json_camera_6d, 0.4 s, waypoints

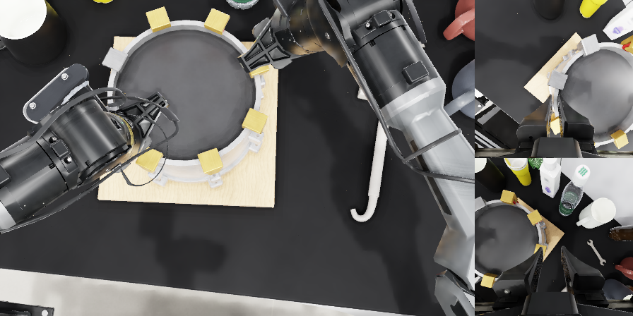R 49 -152 660, -23 -13 96, 81 -57 11, 31. L -141 -24 688, -3 -4 100, 75 -67 0, 9. Camera 800, 0 -22 -97
{"right": {"position": [0.049, -0.152, 0.660], "rotation": [-0.537, -0.810, -0.237, 0.812, -0.572, 0.115], "gripper": 0.031}, "left": {"position": [-0.141, -0.024, 0.688], "rotation": [-0.664, -0.746, -0.050, 0.747, -0.665, -0.004], "gripper": 0.009}}

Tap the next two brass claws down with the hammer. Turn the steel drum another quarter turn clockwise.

{"right": {"position": [0.013, -0.150, 0.684], "rotation": [-0.648, -0.731, -0.216, 0.722, -0.679, 0.132], "gripper": 0.031}, "left": {"position": [-0.141, -0.024, 0.688], "rotation": [-0.664, -0.746, -0.050, 0.747, -0.665, -0.004], "gripper": 0.000}}
